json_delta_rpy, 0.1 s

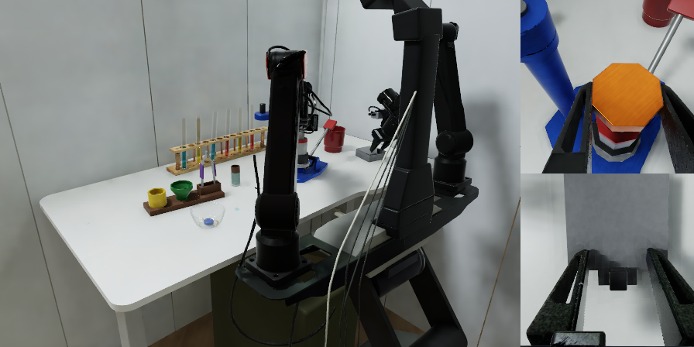R 292 -388 44, 51 -11 -85, -21 -98 1, 40. L 358 -68 169, 62 -70 -35, -74 -67 1, 42. Camera -496 756 501, 73 -57 -39, -61 -79 0

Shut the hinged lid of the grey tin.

{"right": {"position": {"x": -0.2, "y": 0.3, "z": -2.8}}, "left": {"grip": 0.31}}
